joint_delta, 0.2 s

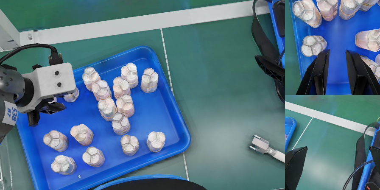R joints -18 -54 -33 -20 32 74 46, 296 -264 181, 72 35 -60, 40 -92 -5, 82. L joints -57 64 -37 -10 -5 47 -79, 278 140 99, 3 -39 -92, -99 -11 1, 21. Camera 101 6 707, 27 -4 -96, -14 -99 0

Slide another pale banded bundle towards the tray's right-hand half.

L500566511647449387517499
